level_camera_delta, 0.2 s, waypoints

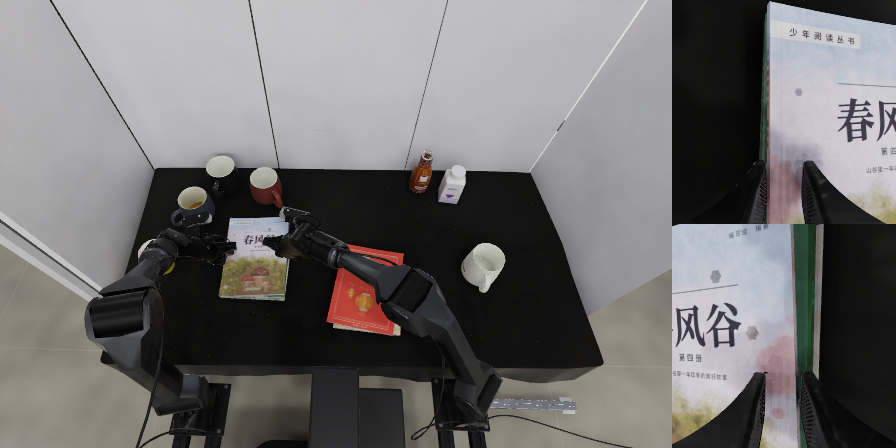R -125 916 479, -33 88 35, 93 37 -4, 19. L -283 926 481, 33 85 41, 93 -36 -2, 20. Camera 970, 1 85 52, 100 -1 0

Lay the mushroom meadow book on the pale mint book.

R487505493503498508499 L513509493497503496499
